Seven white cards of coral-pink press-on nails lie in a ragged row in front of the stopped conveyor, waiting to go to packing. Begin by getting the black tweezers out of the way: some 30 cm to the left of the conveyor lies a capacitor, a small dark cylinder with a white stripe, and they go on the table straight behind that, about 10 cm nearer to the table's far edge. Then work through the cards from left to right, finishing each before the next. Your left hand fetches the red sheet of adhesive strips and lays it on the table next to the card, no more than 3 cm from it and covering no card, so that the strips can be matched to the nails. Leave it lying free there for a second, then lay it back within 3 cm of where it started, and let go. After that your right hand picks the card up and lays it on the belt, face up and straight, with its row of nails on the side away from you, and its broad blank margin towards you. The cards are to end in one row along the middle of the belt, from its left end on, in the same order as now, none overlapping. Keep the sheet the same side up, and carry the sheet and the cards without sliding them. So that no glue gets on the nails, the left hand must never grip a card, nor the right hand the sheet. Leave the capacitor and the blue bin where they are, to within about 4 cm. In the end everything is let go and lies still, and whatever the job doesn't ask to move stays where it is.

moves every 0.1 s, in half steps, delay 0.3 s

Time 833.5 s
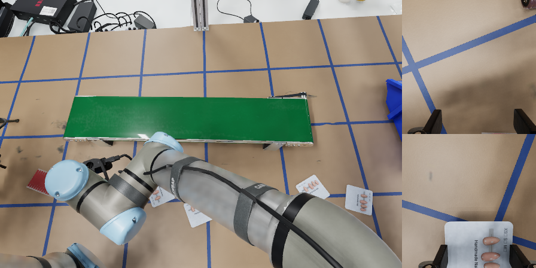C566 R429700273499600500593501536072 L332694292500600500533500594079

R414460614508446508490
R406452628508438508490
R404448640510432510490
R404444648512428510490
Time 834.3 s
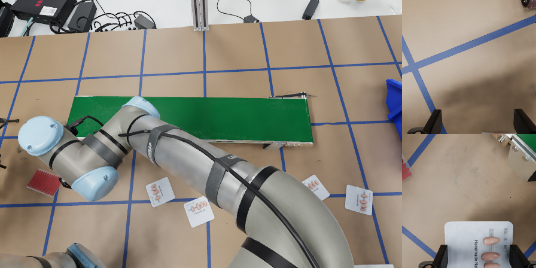C566 R411691297492600504572503569072 L332694292500600500533500594079

R444442636520426504490
R454446626520430504490
R464450614518436502490
R472456600518442502490
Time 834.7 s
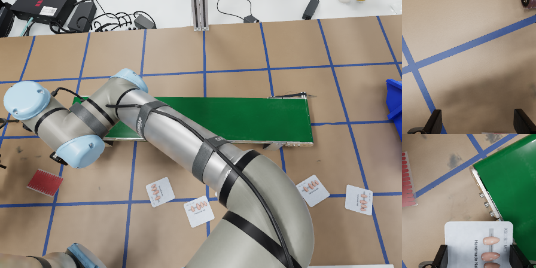C566 R400683317486599509543498590072 L332694292500600500533500594079

R480464584516450502490
R486472566512460500490
R492480548510472500490
R496488530506482500490
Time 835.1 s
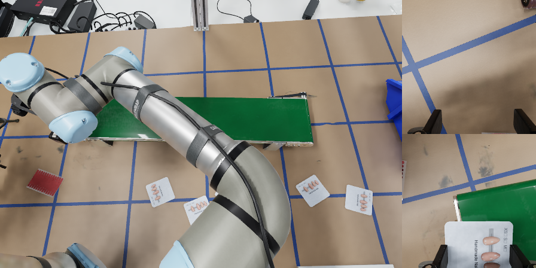C566 R396677329483598512521492598072 L332694292500600500533500594079

R498494518504490500490
R500498510
R500502504
hold
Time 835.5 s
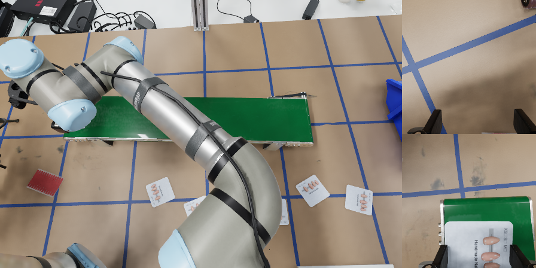C566 R394674336481597514507487599072 L332694292500600500533500594079

hold
hold
hold
R500528518
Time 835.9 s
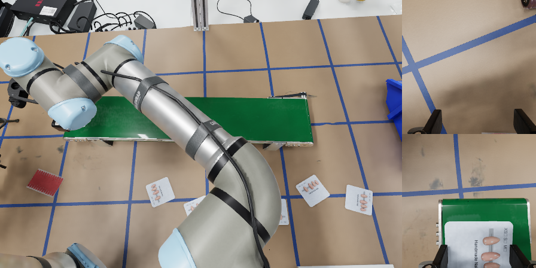C566 R394674336480597514506487599072 L332694292500600500533500594079

R502576550
R502598564
R502584558
R502558540
R500532522
R500514510
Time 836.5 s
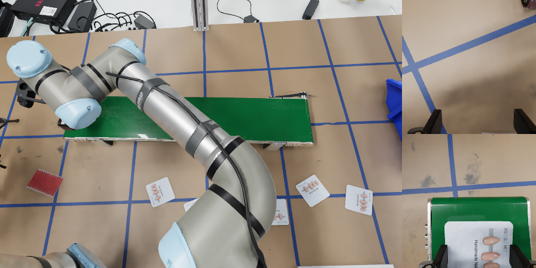C566 R395683342481597514506487599072 L332694292500600500533500594079

R498504504
hold
hold
hold
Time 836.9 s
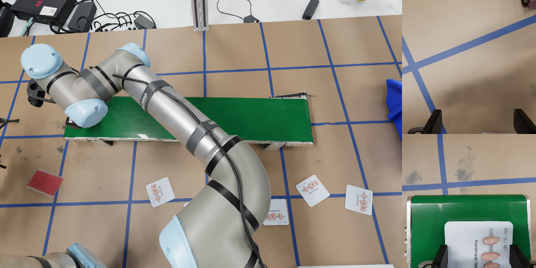C566 R395687345481597514506487599072 L332694292500600500533500594079

R500498500500500500514
R500498498500500500511
R502488498500500500511
R502476498500500500511
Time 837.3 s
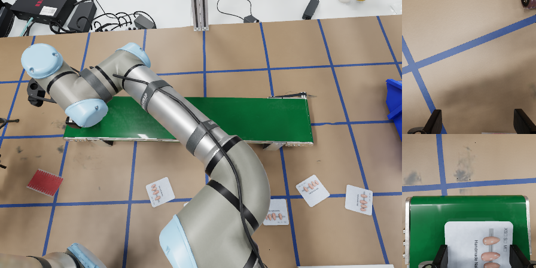C566 R395687345480597514506486599072 L332694292500600500533500594079

R502464500500500500505
R500452500
R500446502
R500458500
